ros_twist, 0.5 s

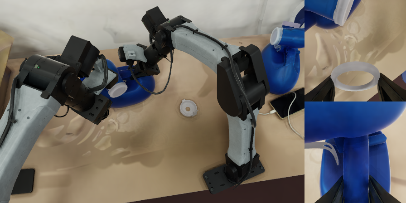R 413 -106 118, 6 67 -74, 100 -7 2, 31. L 281 36 216, 9 -20 -98, -80 -60 5, 56. Camera 3 1 803, 38 -17 -91, -36 -93 3

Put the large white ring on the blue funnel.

right_twist: {linear: {x: 0.000, y: 0.000, z: 0.000}, angular: {x: 0.00, y: 0.00, z: 0.00}}
right_gripper: {position: 0.000}
left_twist: {linear: {x: 0.107, y: 0.076, z: 0.009}, angular: {x: -0.12, y: -0.22, z: -0.65}}
left_gripper: {position: 0.015}
